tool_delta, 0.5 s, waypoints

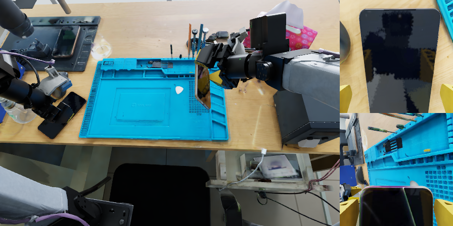R 72 446 339, -70 57 42, 57 81 -14, 70. L -397 521 260, 8 99 13, 85 0 -53, 86. Camera 552, -6 91 41, 100 7 0

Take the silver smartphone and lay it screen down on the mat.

R482442501538493504459 L539560451485536467507
